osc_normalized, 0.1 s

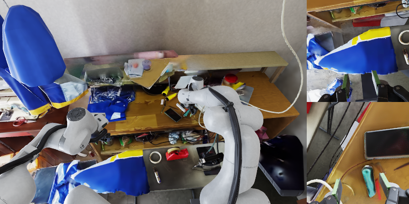R 659 -259 77, -4 6 -100, 76 65 1, 76. L 348 321 257, 17 0 -99, 1 -100 1, 48. Camera -101 41 1079, 67 -3 -75, -6 -100 -1

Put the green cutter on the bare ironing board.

[0.035, -0.014, -0.006, -0.004, -0.012, 0.018, -0.73, 0.000, 0.000, 0.000, 0.000, 0.000, 0.000, -0.11]
